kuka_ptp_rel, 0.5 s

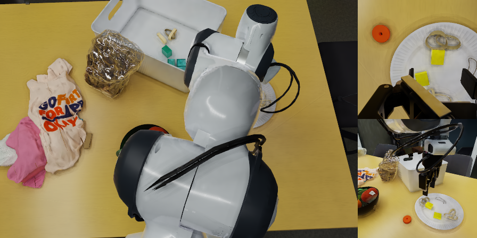R joints -9 2 -20 -129 2 130 65, 454 -245 116, -3 2 -100, 99 -10 -3, 67. Camera -2 -5 1014, 40 -5 -92, -14 -99 0

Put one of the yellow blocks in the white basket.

PTP_REL {A1 0.17, A2 -0.31, A3 -0.17, A4 -0.30, A5 0.07, A6 0.37, A7 0.16}
GRIP(67.6)
